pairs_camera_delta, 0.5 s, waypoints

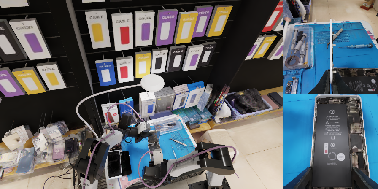R 85 403 958, -9 3 100, 99 -11 10, 46. L 48 240 972, 89 21 40, 15 70 -70, 2. Camera 1000, 0 -68 -74

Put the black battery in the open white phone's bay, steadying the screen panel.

R: position x=-1 y=+1 z=+2 rotation rx=-0.5 ry=-0.4 rz=+0.0 grip=-11 | L: position x=+0 y=+0 z=+0 grip=-1
